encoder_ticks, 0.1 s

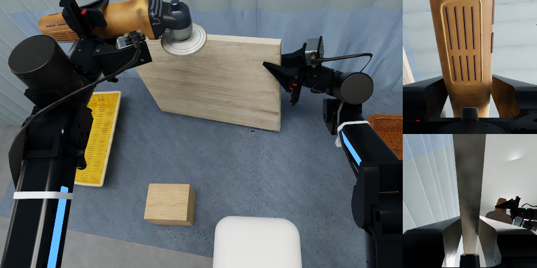R joints 4 150 118 74 -67 39, 585 -55 337, 26 93 27, -97 26 4, 17. L joints 2 97 104 -9 10 94, 537 229 550, 99 -14 -5, 4 -9 100, 49. Camera 139 -18 881, 43 18 -88, 6 -98 -17
2090,3758,3389,2889,1291,2496,17,2070,3153,3236,1950,2165,3112,49

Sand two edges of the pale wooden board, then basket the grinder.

2098,3638,3287,2704,1305,2343,0,2169,3042,3142,1952,2299,3073,6
